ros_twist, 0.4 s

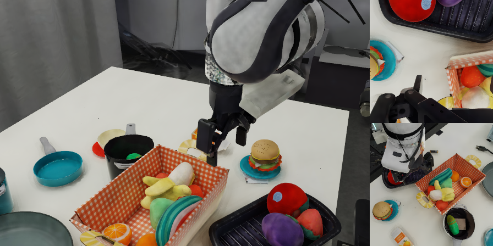R 453 -176 141, -2 -1 -100, 34 94 -2, 88. Camera 298 379 556, 35 -78 -52, -91 -40 0

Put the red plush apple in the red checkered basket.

twist: {linear: {x: -0.131, y: -0.039, z: -0.003}, angular: {x: -0.01, y: 0.00, z: -0.68}}
gripper: {position: 0.088}
